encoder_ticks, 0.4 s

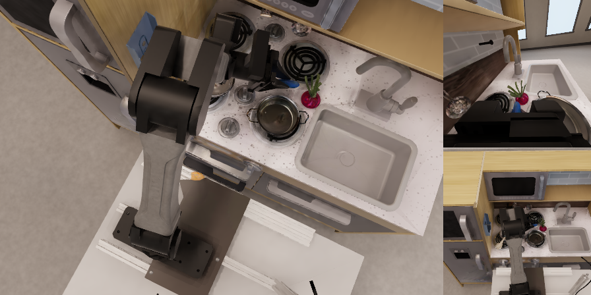R joints 8 130 65 10 73 62, 442 -92 54, 30 -92 -24, -95 -27 -15, 16. Camera 70 -100 813, 21 10 -97, 42 -91 0
2137,3527,2792,2165,2878,2754,16

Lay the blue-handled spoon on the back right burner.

2102,3634,3004,1955,2885,2842,0
